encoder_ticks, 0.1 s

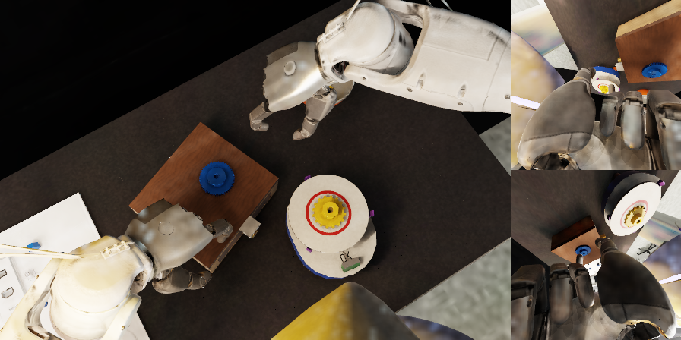R joints 101 -52 -21 85 -107 11 33, 471 -165 182, -15 14 -98, -74 -67 2, 43, tips -47 -67 197, -43 -120 200, -22 -78 99, -2 -81 93, 16 -87 81. L joints 74 -53 12 113 -113 30 16, 345 38 199, -19 -16 -97, 64 -77 0, 44, tips -47 70 192, -46 128 199, -20 79 100, 0 81 94, 18 85 83. Camera 222 31 955, 26 -15 -95, -50 -86 0
3201,1457,1814,3015,828,2172,2428,43,-47,-67,197,-43,-120,200,-22,-78,99,-2,-81,93,16,-87,81,2885,1449,2187,3338,760,2394,2235,44,-47,70,192,-46,128,199,-20,79,100,0,81,94,18,85,83

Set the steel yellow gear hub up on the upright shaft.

3242,1515,1770,2937,866,2158,2432,45,-47,-68,197,-43,-120,200,-22,-78,99,-2,-81,93,16,-87,81,2885,1449,2187,3338,760,2393,2235,45,-47,70,192,-46,128,199,-20,79,100,0,81,94,18,85,83
